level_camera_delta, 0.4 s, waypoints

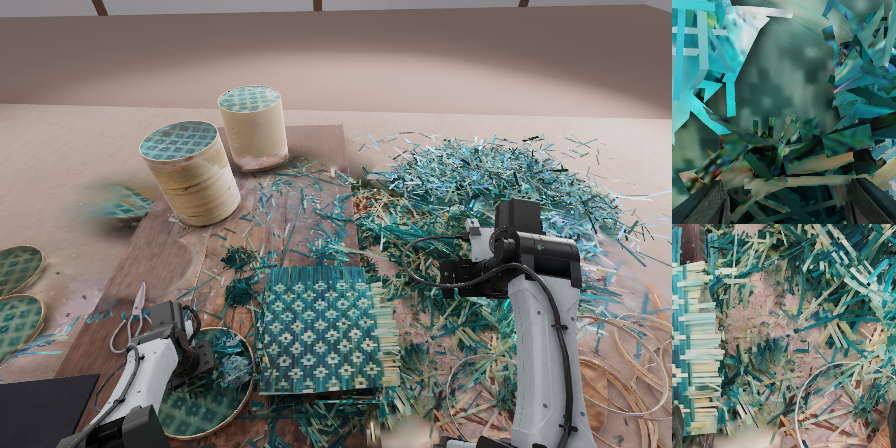R 258 541 362, -3 90 44, 100 2 2, 98. L -332 787 289, -7 98 19, 88 -3 48, 59. Camera 847, 0 71 70, 100 1 0

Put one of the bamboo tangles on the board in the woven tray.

R500500500500500500501 L493515513506498503495
